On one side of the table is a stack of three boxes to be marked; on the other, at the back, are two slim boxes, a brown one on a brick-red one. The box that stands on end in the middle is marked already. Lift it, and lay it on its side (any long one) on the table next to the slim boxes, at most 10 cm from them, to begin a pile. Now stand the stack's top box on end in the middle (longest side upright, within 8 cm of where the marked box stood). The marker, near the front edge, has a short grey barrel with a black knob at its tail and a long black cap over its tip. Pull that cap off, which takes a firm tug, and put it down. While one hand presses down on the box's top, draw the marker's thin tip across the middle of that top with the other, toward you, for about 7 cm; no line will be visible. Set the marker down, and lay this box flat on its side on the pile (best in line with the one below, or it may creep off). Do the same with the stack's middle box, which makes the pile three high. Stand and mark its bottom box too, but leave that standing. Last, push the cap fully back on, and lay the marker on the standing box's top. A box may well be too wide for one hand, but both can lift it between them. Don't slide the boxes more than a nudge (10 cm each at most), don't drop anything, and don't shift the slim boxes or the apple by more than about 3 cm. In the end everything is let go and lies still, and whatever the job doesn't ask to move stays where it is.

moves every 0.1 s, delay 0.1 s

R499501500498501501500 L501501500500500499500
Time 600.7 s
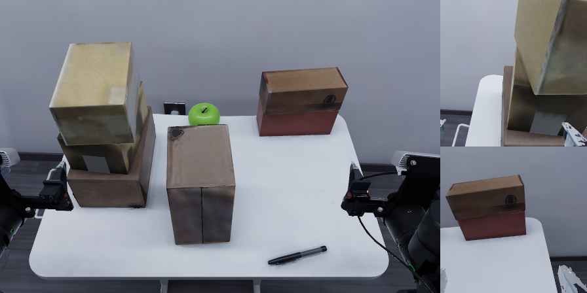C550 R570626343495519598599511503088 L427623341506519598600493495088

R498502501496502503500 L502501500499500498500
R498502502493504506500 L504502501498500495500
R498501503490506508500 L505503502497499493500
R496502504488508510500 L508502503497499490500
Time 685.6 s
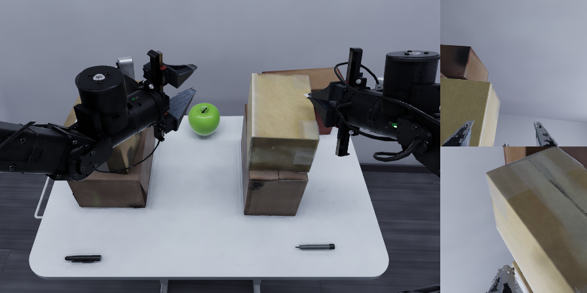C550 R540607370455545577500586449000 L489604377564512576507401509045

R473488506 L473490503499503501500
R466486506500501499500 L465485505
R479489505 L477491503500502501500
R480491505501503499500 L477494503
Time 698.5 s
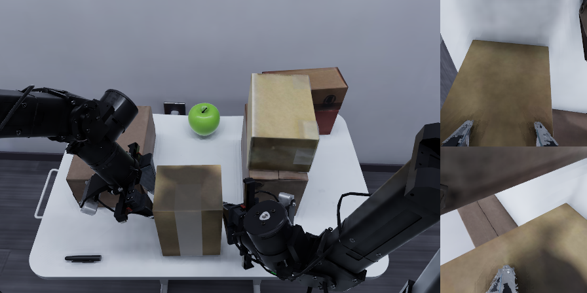C550 R505651339454546576501586448000 L474650338547588492497511599045

R474497487498487506500 L522493493497505488500
R474495486498487507500 L522491493498505488500
R475494486498487507500 L521489493498505488500
R474494486498487507500 L521489494498505488500
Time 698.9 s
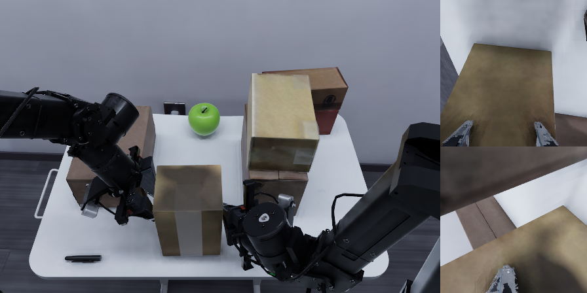C550 R505652339454546576501586448000 L474651337547588491497512599045

R474494486498487507500 L522488493498505488500
R475494486497487506500 L521488493498505488500
R475494486497487506500 L521488493498505488500
R475494486497487506500 L521488493498505488500
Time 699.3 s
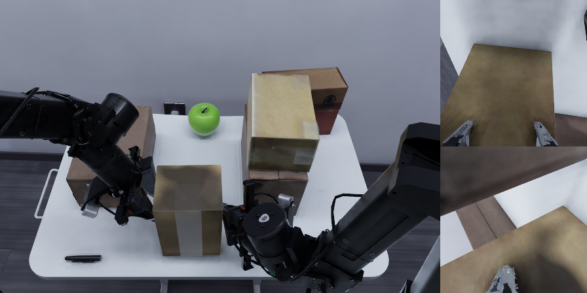C550 R505652339454546576501586448000 L474651337547588491497512599045

R474494486498487507500 L521488493498505488500
R474494486498487507500 L521488493498505488500
R481495490499490505500 L516492495499504492500
R487496493499493503500 L510495496500503495500
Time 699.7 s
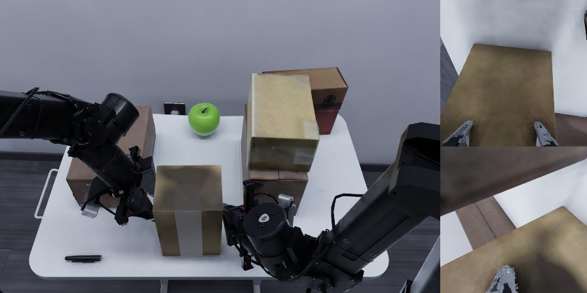C550 R505652339454546576501586448000 L474651337547588491497512599045

R495497496500497501500 L503498498500502499500
R503499500501500499500 L496502499501501503500
R509499500 L494501499
R514498501 L492501499
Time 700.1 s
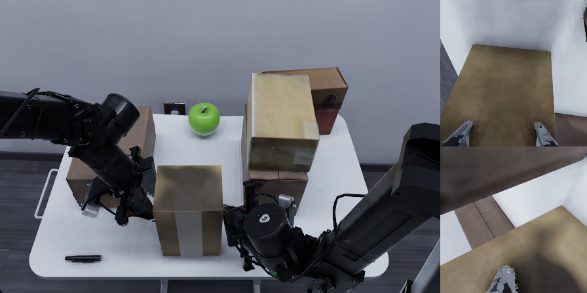C550 R506652338454547575502585448000 L474652338546588492498510599045

R522499499495500500514 L488498497
R528501496488500500507 L484496496501500502500
R532508492482501499507 L484487492503501501500
R532514489478501497500 L486480488504501501500
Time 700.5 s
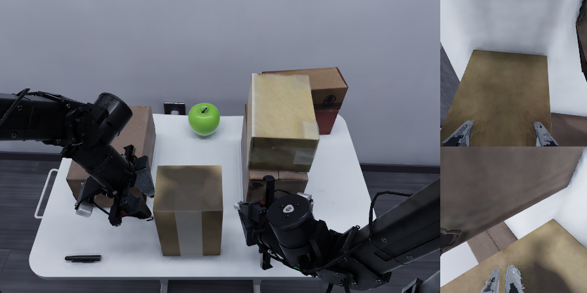C550 R516651338455555570500579438007 L470650337547588494498507600045

R533514487477501497511 L487476490505500501492
R534512487477500497509 L487477493504499501492
R536512487477500497513 L488479497504499501484
R536511486478499497509 L490479499503500501488
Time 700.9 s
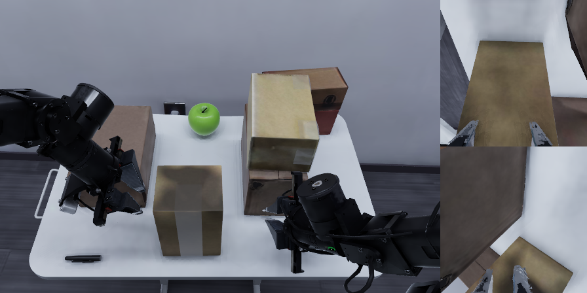C550 R530655335459574553500558419021 L467640335548588501498500600033

R522508489486498498505 L493486499502500501493
R521507490486497499510 L498485498502500501488
R528506492483498500509 L502480497503500501488
R532507490479498499508 L508476497505500500486
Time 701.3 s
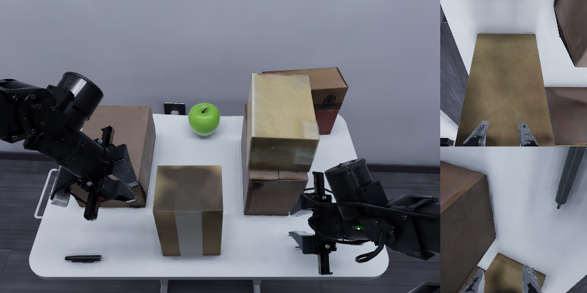C550 R541657333461584537499540408034 L467633336549587506498494600016

R529508487478497499500 L512477496505500500491
R525508488478497500500 L515482496504499500490
R522507490480498500500 L516487498503498500500
R513504492487498500500 L510492500502498501500
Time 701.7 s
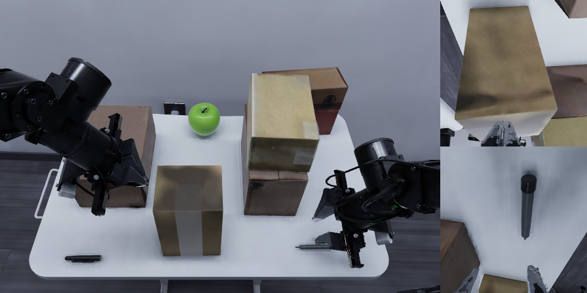C550 R552660331463592512499513401037 L474626334551585510500488599000

R508506494490497500500 L508495503502498501500
R507509495491498500500 L506497503
R507509497492498500500 L507497502502499501500
R505507497494498500500 L505497502
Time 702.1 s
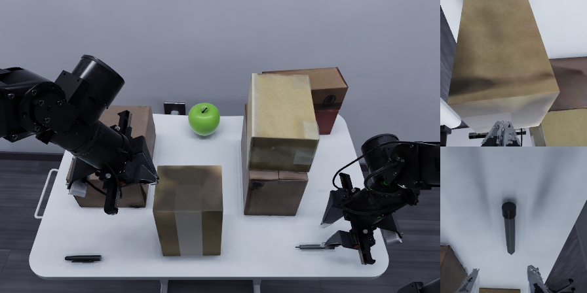C550 R555663330463593501501501400037 L477625335551585512499486599000

R502507498497499500500 L503498502
R500507498 L501499502
R500508498 L501498501501499501500
R500508499 L501498501
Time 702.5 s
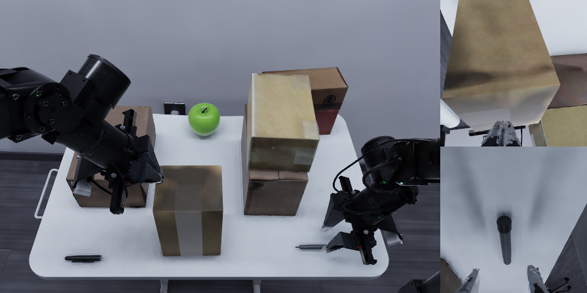C550 R556666329464593499501499400037 L479625335551585513499485599000

R500506499 L500498502
R500503499 L499498502
R500502499 L498499502
R500501498 L498500501
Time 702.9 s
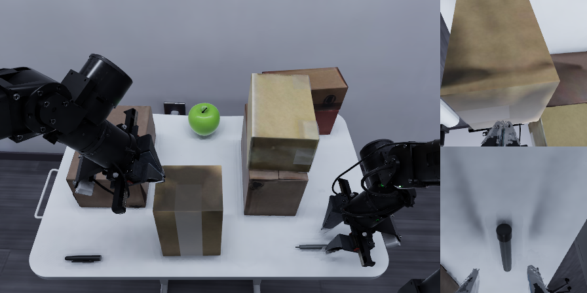C550 R556667330464593499501499400037 L479624335551585514499485599000

L498499501
L498500501
L498500501
L498500501
L498500501
L498500501
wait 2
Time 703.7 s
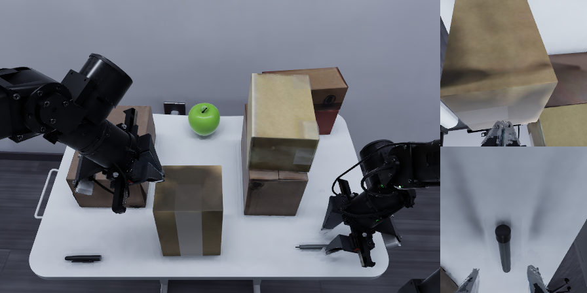C550 R556667329464593499502499400037 L479624336550585514498484599000

hold
hold
hold
hold
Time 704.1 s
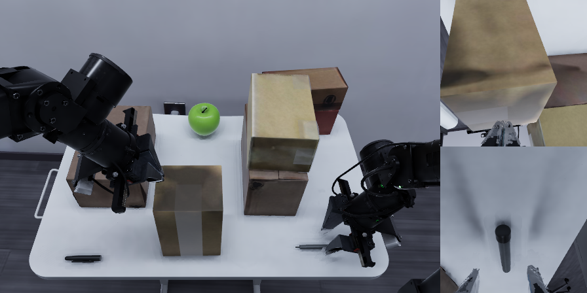C550 R556667329464593499502499400037 L479624336550585514498484599000

R500504500
R500508500
R500512500
R500513501501499500500
R500512501
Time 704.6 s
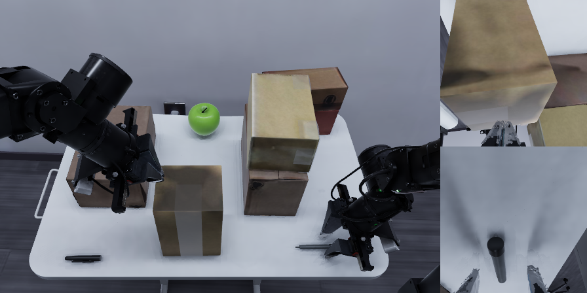C550 R556671328464593497502498400037 L479624336550585514498484599000

R500511503
R500508503
R500506502
R500503502
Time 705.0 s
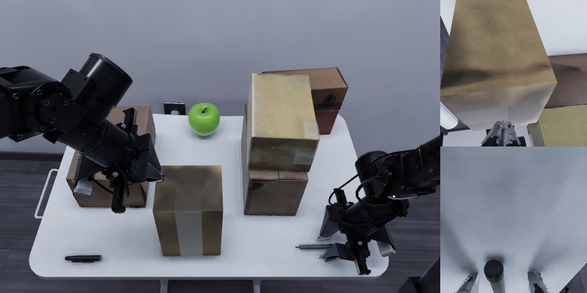C550 R556674328463593497502498400037 L479624336550585514498484599000

R500502501
R500502502501500500462
R500502502501500500462
R501501499499500499477
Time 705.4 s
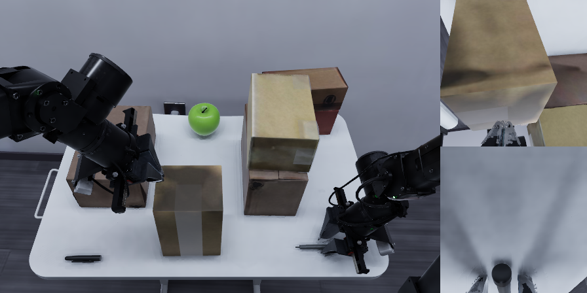C550 R556674330462593500502501400008 L479624336550585514498484599000

R501501496498500499492
R501501496498500499492
R501501497499500499492
R501495497
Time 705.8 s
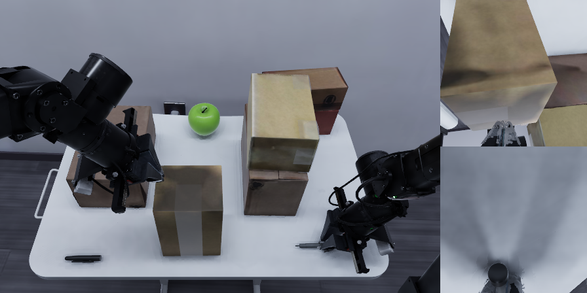C550 R556674329463593499502500400009 L479624336550585514498484599000

R501488498
R499478499503498498492 L500502500
R497473500506496497492 L500504500
R494473500511492495492 L501505500
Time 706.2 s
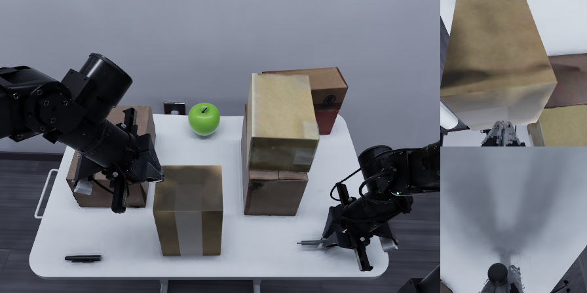C550 R555667329464593502505504400009 L479625336550585514498485599000

R492474500514490493492 L501506500
R490476503516489493492 L501507500
R490477503516489493492 L500507500
R489477505516489492492 L500507501
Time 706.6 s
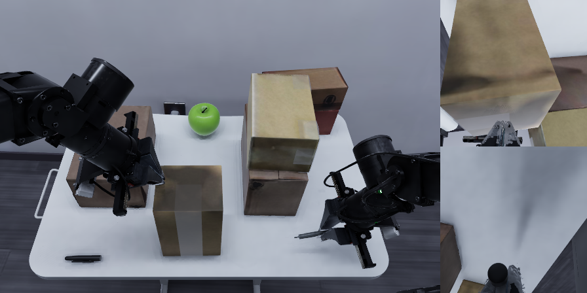C550 R551657329469594516520523405009 L479627335550586514498485599000

R487475506517489492492 L501506501
R486473508517490492492 L500506501
R484470511518490493492 L500507501
R482468512518490493492 L500507500
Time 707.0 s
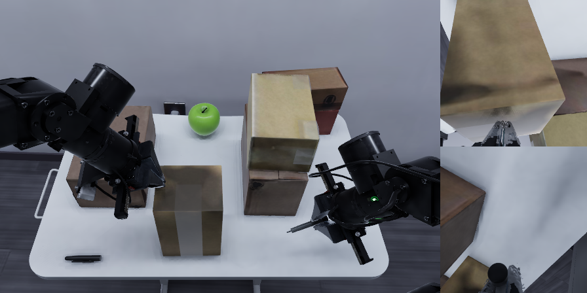C550 R544647331473590533540542418009 L479629335550586514498485599000

R481467513517491493492 L500506501
R488477510512495495492 L500504501
R488477511512496495492 L500504501
R483472512514494494492 L500505500
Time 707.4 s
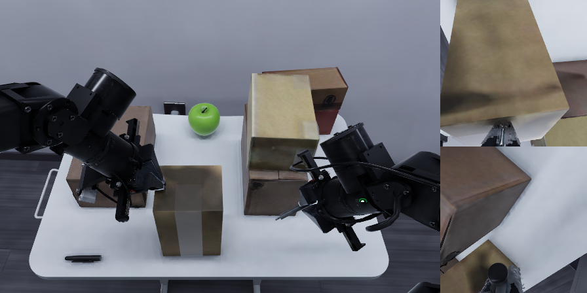C550 R538638333475586544552550431008 L479630336550585514498484599000

R484473513513495496492 L500505500
R484474513513495495492 L498506499
R480472514515493494492 L497507499
R482474513514494495492 L496507498
